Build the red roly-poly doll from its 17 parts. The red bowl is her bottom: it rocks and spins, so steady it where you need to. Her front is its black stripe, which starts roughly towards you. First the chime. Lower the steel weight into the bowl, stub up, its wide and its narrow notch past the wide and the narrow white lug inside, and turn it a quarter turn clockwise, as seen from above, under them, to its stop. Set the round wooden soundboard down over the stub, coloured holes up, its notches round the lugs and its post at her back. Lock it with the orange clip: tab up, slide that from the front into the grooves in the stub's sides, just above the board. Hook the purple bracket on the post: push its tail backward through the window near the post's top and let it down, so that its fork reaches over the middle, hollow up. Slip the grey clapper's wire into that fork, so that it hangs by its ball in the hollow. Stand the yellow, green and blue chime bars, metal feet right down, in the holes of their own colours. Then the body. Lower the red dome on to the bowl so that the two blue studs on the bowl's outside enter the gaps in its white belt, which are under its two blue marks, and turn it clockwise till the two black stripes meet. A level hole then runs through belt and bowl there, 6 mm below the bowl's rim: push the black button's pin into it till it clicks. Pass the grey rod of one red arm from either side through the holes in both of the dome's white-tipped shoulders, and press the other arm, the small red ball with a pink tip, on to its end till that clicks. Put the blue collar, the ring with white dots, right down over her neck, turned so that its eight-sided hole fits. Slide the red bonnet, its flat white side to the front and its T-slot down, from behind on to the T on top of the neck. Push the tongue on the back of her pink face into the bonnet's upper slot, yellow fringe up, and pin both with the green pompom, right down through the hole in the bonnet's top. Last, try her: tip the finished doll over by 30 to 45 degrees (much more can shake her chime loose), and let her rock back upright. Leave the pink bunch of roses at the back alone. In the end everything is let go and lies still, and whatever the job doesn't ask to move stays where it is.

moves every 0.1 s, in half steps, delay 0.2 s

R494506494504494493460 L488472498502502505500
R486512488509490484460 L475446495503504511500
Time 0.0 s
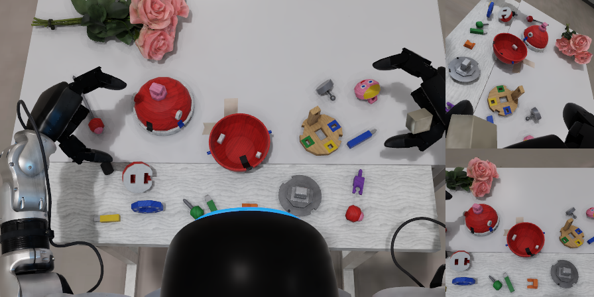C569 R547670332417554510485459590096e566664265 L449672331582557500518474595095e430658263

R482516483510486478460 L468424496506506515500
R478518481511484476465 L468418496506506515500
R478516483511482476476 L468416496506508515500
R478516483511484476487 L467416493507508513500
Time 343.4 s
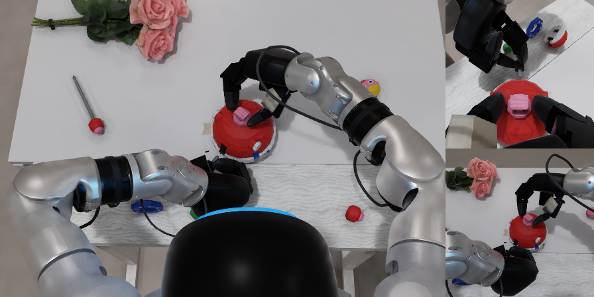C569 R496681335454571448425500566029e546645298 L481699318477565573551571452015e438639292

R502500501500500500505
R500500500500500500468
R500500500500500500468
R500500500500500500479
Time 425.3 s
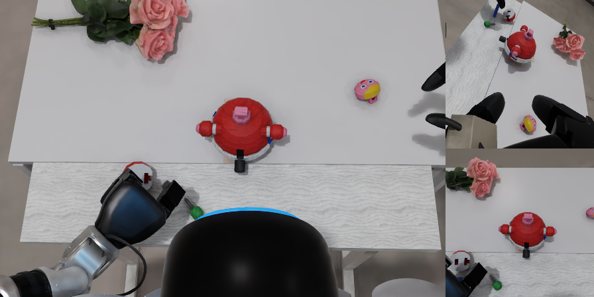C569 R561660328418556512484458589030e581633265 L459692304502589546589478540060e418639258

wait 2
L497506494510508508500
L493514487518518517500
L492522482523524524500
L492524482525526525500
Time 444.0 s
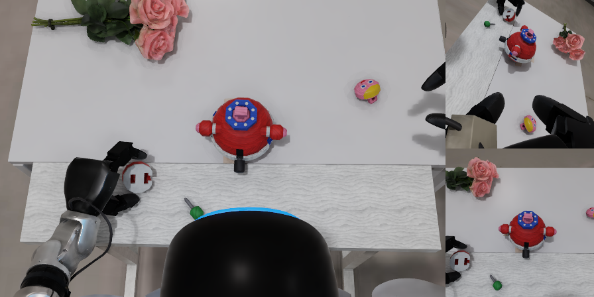C569 R561660328418556512484458589031e581633265 L452701317562573529523448582062e430660253

hold
L500502500500502500488
L502504501498502499488
L501506498498502499476
L501506498500500500479
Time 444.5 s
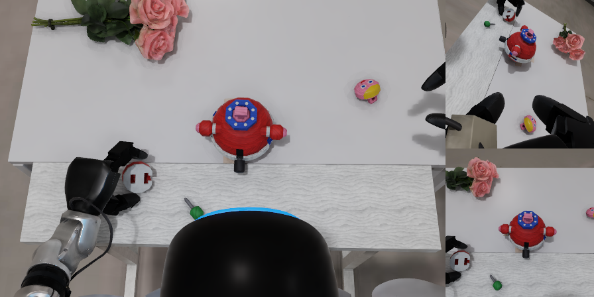C569 R561660328418556512484458589031e581633265 L452701317563573528524448582060e430660253

L501504498500500500460
L500504500500500500460
L500504500497500501460
hold
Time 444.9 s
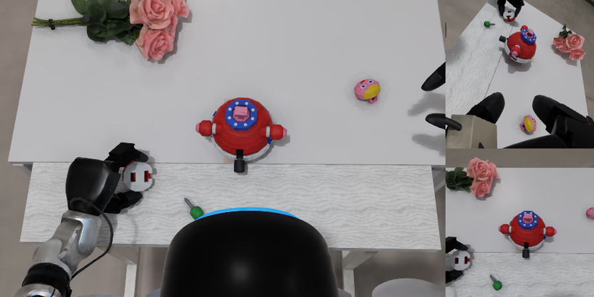C569 R561660328418556512484458589031e581633265 L452701317563572528523447582051e430660254

hold
L499504497
L499504497
hold
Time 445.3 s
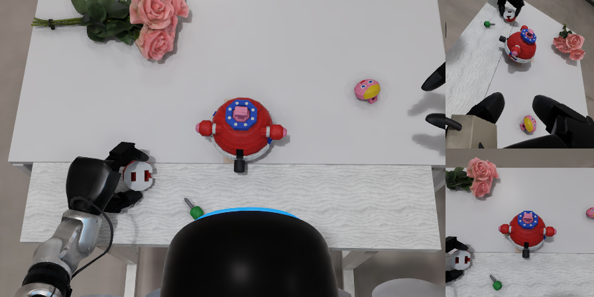C569 R561660328418556512484458589031e581633265 L452701318563572528524447582051e430660254

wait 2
R477518501492504507508 L499498497502504505490
R452536503483506514508 L499492497504508509490
R437550502480506516507 L499490497505510512490
R433554501476506519506 L500482500508510514490
R433556501473508519506 L503476504511510513490
R440548501476508519506 L503476506509510512490
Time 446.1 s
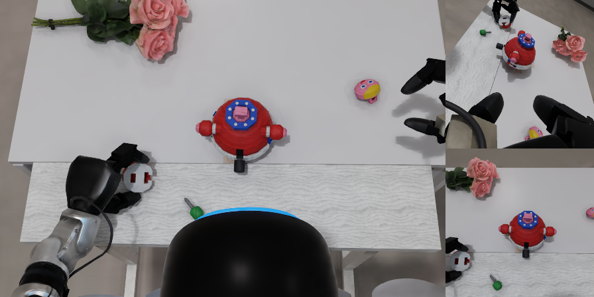C569 R553665329414550511490464593033e581635265 L452701317560576526530449581051e429659254

R440546501477508517505 L501482507508506507490
R437548502477508517505 L499486506505502503490
R431552500476508519505 L497490505
R430548502479508518505 L497490505
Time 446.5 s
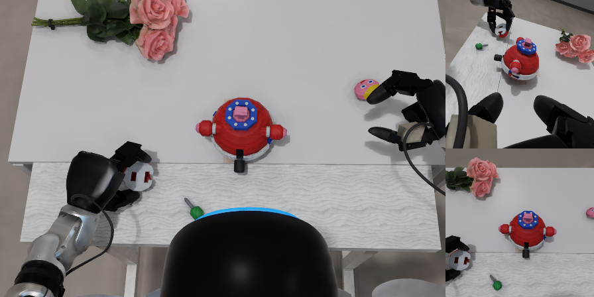C569 R543673329410542508498476597034e579640268 L453699317557579524537449578051e428658253

R430546502479506518505 L496490507
R432546503480506516505 L496490507
R451532502485504510505 L497492505
R460526503490502506505 L500494504
